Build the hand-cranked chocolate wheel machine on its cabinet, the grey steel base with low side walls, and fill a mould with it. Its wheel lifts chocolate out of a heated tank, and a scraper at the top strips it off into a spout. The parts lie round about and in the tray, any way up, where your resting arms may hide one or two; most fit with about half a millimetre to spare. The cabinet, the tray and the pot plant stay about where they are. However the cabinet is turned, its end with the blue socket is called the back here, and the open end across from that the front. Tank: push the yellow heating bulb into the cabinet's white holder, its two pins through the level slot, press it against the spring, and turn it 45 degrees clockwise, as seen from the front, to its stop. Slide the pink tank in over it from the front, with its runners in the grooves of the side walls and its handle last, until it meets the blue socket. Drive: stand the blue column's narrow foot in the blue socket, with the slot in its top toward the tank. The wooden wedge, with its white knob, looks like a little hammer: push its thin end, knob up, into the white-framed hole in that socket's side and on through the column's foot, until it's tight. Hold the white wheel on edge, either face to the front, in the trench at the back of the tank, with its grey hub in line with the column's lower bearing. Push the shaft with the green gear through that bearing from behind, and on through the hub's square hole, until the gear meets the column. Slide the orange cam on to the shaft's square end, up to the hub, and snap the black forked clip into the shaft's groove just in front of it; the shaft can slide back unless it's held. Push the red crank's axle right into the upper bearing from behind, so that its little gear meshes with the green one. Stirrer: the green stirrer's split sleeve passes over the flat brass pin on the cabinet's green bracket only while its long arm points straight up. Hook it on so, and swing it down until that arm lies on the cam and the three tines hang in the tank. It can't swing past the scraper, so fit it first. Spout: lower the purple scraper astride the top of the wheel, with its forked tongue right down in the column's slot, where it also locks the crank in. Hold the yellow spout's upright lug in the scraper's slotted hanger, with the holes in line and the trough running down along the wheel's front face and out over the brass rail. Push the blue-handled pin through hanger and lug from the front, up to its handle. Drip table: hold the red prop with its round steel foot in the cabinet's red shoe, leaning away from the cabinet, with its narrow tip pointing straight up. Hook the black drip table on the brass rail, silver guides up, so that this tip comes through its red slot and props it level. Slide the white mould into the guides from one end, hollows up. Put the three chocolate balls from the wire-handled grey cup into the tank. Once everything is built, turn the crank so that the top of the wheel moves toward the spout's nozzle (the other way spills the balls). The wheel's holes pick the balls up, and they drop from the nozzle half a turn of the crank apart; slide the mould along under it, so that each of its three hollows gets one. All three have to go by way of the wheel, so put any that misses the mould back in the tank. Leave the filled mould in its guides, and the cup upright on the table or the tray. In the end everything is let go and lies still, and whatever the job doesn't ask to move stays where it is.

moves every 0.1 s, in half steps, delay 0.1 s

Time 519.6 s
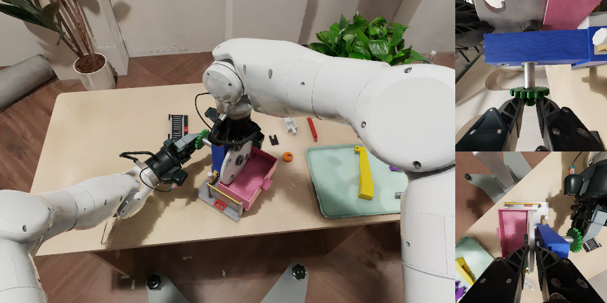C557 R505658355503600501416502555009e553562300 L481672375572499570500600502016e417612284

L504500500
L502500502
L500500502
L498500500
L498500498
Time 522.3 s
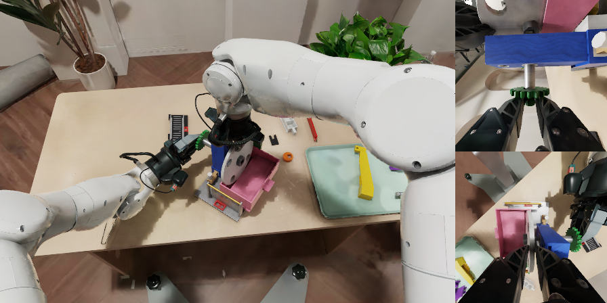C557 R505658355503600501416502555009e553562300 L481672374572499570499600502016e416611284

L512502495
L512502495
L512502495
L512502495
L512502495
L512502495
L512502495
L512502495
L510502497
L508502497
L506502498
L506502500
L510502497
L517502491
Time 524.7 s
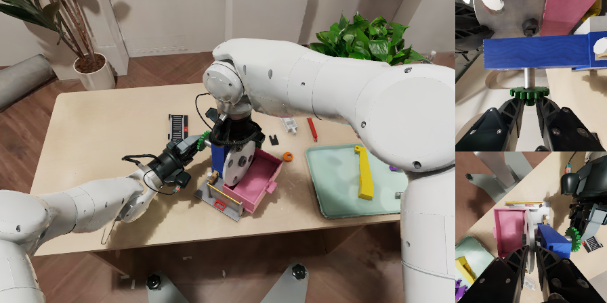C557 R506658355504600501416503555009e553562300 L482672373570499572499600502016e416611284

R492498503 L500500500500500500490
R492498503
R492498503 L504500498
R492498503 L504500498
R492498503 L504500498
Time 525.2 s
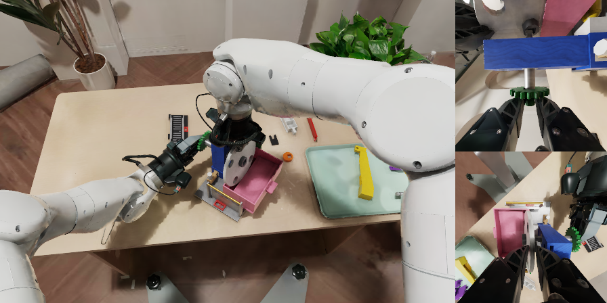C557 R506658355504600501416503555010e553562300 L482672373570499572499600502016e416611284

R492498503 L506502498498502500490
R492498503 L508502499496504498490
R492498503 L512502497
R492498503 L516502493
R492498503 L519500491
R492498503 L523500489
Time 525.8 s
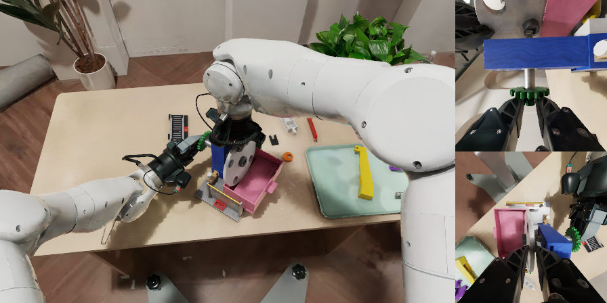C557 R506658355504600501416503555010e553562300 L482672373570500571499600501016e416611284

R492498503 L527502486
R492498503 L529502484
R492498503 L533502480498506498490
R492498503 L537502478498506498490
R492498503 L500500500500500500490
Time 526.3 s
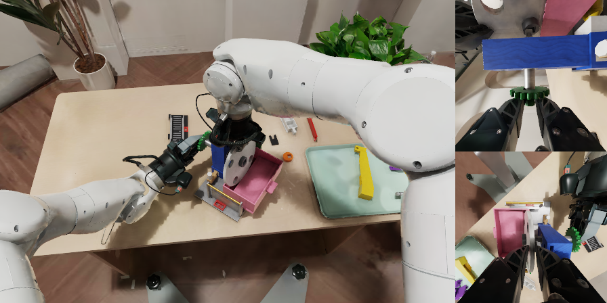C557 R506658355504600501416503555010e553562300 L482672373568499573498600502016e416611284

R492498503
R492498503 L504500498
R492498503 L504500498
R492498503 L504500498
R492498503 L506502498
R492498503 L506502498498502498490
R492498503 L512502495
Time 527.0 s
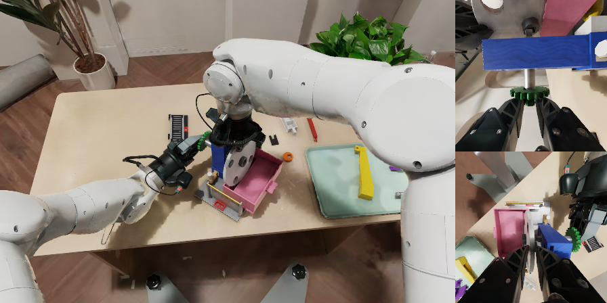C557 R506658355504600501416503555009e553562300 L482672373568499573499600502016e415611283

R492498503 L516502493
R492498503 L519502491
R492498503 L523502487
R492498503 L527502486
R492498503 L529502484
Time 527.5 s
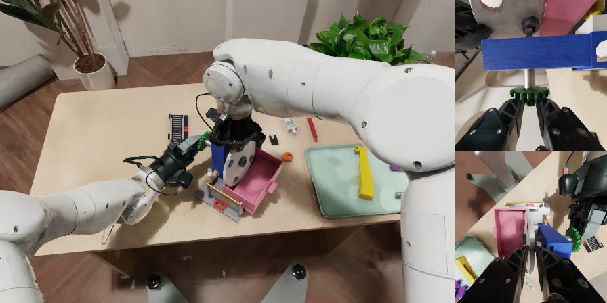C557 R506658355504600501416503555009e553562300 L482672374567499574499600502016e415611283

R492498503 L533502480498506498490
R492498503 L537502478498506498490
R492498503 L500500500500500500490
R492498503
R492498503 L504500498
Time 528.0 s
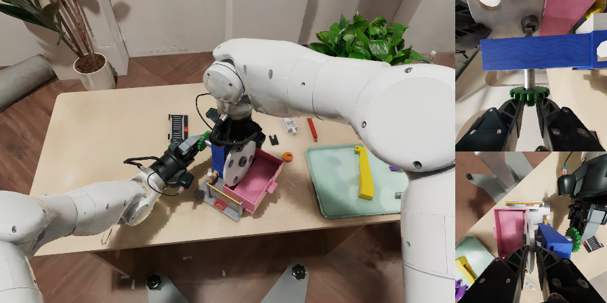C557 R506658355504600501416503555009e553562300 L482672374566499575498600503016e415611283

R492498503 L504500498
R492498503 L504500498
R492498503 L506502498
R492498503 L506504498498502498490
R492498503 L512502495
R492498503 L517502491
R492498503 L519502491
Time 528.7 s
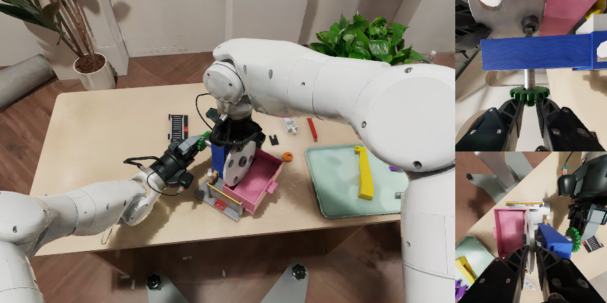C557 R506658355504600501416503555009e553562300 L482672374566499575499600502016e415611283

R492498503 L523502487
R492498503 L527502484
R492498503 L527502484
R492498503 L533504482498506498490
R492498503 L537504478498506498490
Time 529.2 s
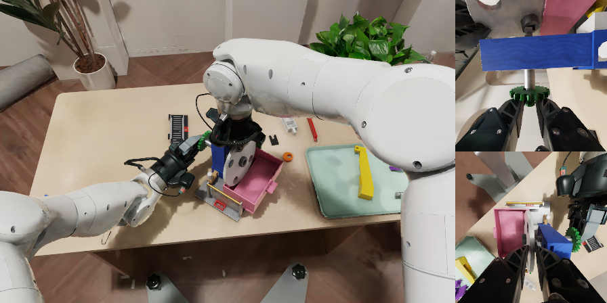C557 R506658355504600501416503555009e553562300 L482672374565499576498600503016e415611283

R492498503 L540504476498508498490
R492498503 L500500500500500500490
R492498503
R492498503 L504500498
R492498503 L504500498
R496500502500500500491 L502500500
R502500500 L500500502
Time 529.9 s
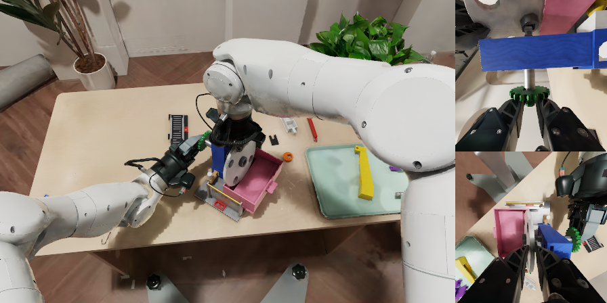C557 R506658355504600501416503555009e553562300 L482672374564499577498600503016e415611283

L496500504
L494500506498502500490
L492500507
L490500507
L487500509
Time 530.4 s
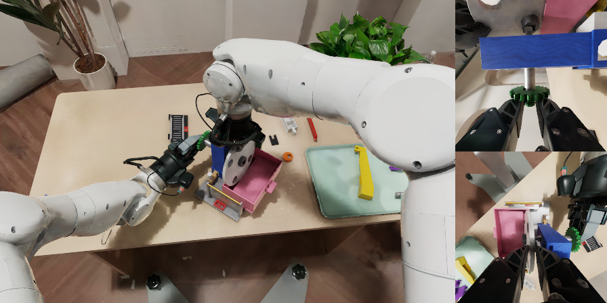C557 R506658355503600501416502555009e553562300 L482672374565499576499600502016e415611283

L485500511500498500490
L483500513498498500490
L483500513
L481500513
L481500513500498500490
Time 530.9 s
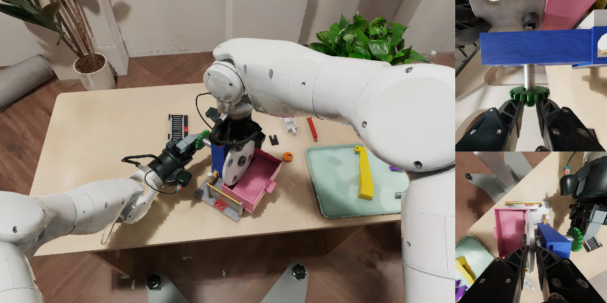C557 R506658355503600501416502555009e553562300 L481672375566500575499600501016e415611283

L485500511
L489500509
L492500507
L490500507
L492500505
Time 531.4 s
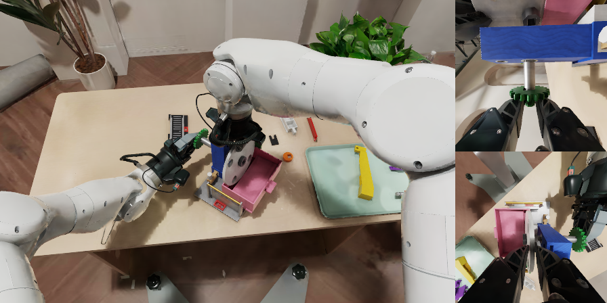C557 R506658355504600501416502555009e553562300 L479672376566500575500600501016e415611283

L494500504
L496500504
L496500502
hold
hold
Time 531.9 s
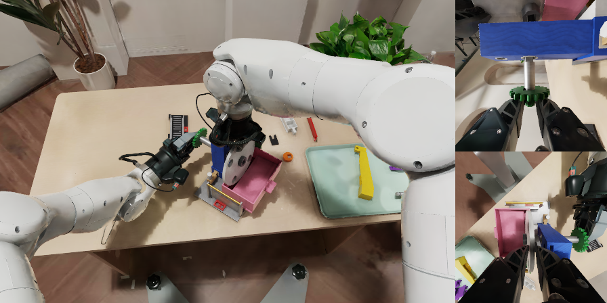C557 R506658355504600501416502555009e553562300 L479672376566500575499600501016e415611283

R498500502 L496500502
R496498502502500504491 L494500504
R496498502504500506491 L496500504
R498498502504500506492
R496496502502500506492
R496496502502500506492
R494496502504500506492
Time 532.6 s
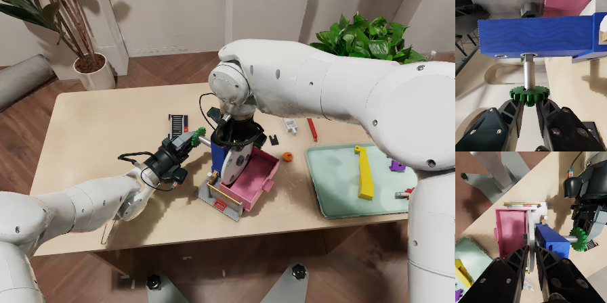C557 R506658355499600503416498555009e556561300 L478672377566500575499600501016e415611283

R496498502504500506492
R496496502504500506492
R496496504
R494496504504500504492
R494496504504500506492
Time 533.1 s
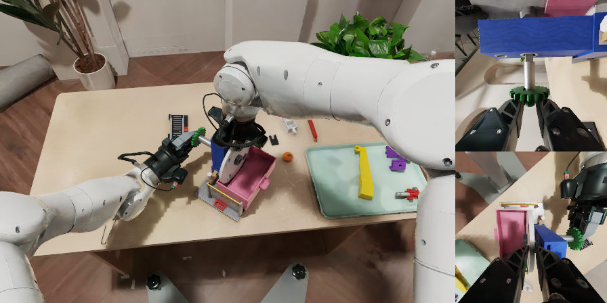C557 R505658355495600505417493555009e558560299 L478672377566500575499600501016e415611283

R496496502502500506492
R496496502504500506492
R496498502
hold
hold
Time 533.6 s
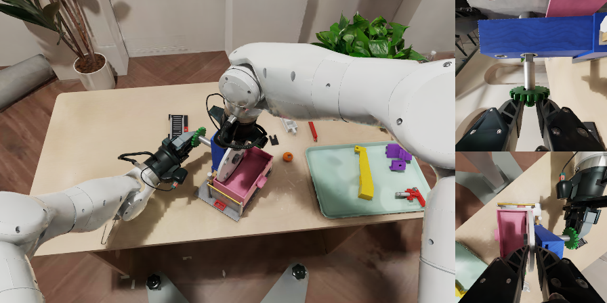C557 R504658356491599507417488554009e560560299 L478672377566500575499600501016e415611283

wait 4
L502500498
L504500496
L504500496
L504500496
L504500496
L504500496
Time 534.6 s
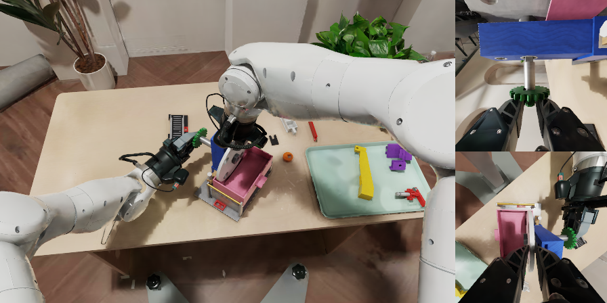C557 R504658356491599507417488554009e560560299 L479672376566500575499600501016e415611283

L504500498
L504500498
L504500496
L506500494
L506500494
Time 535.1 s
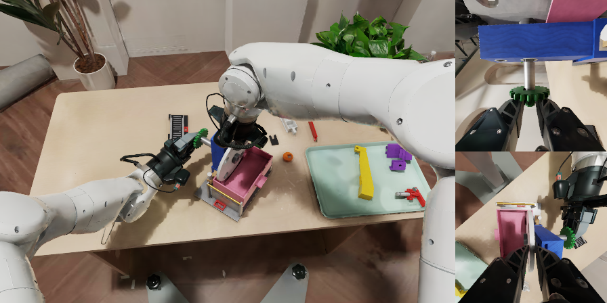C557 R504658356491599507417488554009e560560299 L480672376566500576500600501016e415611283

L504500496
L504500496
L504500496
L502500498
hold
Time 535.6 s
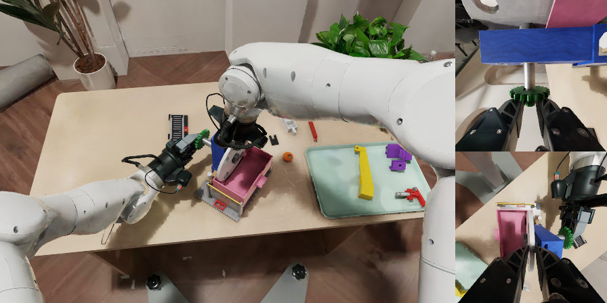C557 R504658356491599507417488554009e560560299 L481672375566500576500600501016e415611283

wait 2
L504500496
L506500496
L504500496
L504500496
L508500495
